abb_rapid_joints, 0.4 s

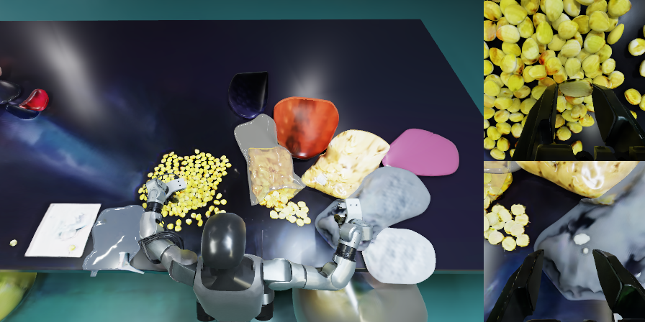R joints -9 -71 -38 8 13 68 67, 238 -417 154, 58 2 -81, 3 -100 -1, 49. L joints -66 65 -44 37 -5 23 -78, 327 278 65, 13 -25 -96, -90 -44 -1, 32. Camera -124 -47 1127, 53 3 -85, 5 -100 -1
T_ROB_R: MoveAbsJ [-8.7,-70.8,-37.8,8.5,13.3,67.8,67.3], vmax, fine, tool0;
T_ROB_R: g_MoveTo 49.2;
T_ROB_L: MoveAbsJ [-66.1,65.1,-44.1,36.6,-4.9,23.3,-78.4], vmax, fine, tool0;
T_ROB_L: g_MoveTo 32.4;

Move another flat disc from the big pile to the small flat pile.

T_ROB_R: g_MoveTo 49.9;
T_ROB_L: MoveAbsJ [-67.2,66.1,-43.6,35.3,-5.3,24.6,-80.2], vmax, fine, tool0;
T_ROB_L: g_MoveTo 22.5;
